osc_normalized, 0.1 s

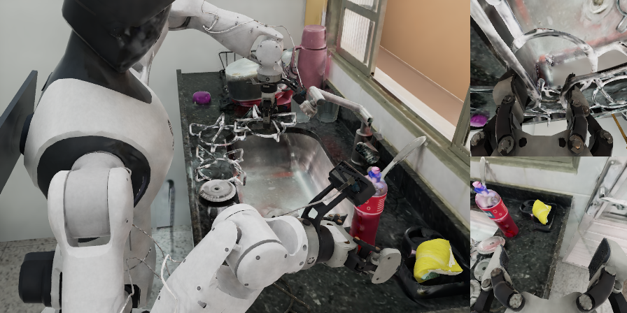R 454 -340 421, 91 27 -31, 29 -96 1, 120. L 444 408 271, 2 0 -100, -31 -95 0, 53. Camera 150 -827 906, 13 84 -52, 99 -15 0

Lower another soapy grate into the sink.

[0.000, 0.000, 0.000, 0.000, 0.000, 0.000, -1.00, 0.050, -0.036, -0.145, 0.003, -0.005, 0.003, 0.80]
